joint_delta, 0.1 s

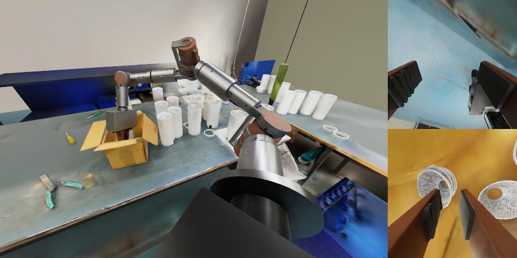R joints 20 65 -34 -48 144 81 4, 676 -264 105, -13 35 -93, 34 -86 -37, 22. L joints -118 -65 105 -115 -40 130 -44, 579 454 -47, 2 1 -100, 0 -100 -1, 72. Torso joints 310. Base. Head -55 34. Camera 116 -59 514, 47 -67 -57, -82 -58 0

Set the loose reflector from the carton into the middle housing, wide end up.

R499500500498500498500500 B500500500 E501500
